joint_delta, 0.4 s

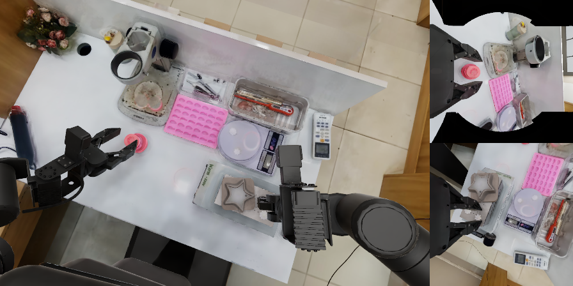R joints -98 -74 110 -138 -155 43 -72, 240 -219 160, 0 0 -100, 35 -94 0, 32. L joints 68 58 22 -152 59 29 29, 272 244 106, 68 -18 -71, -26 -97 0, 62. Camera 239 -54 780, 16 6 -99, 33 -94 0

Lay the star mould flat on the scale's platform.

R455485476487410518449501 L500500500500500500500501
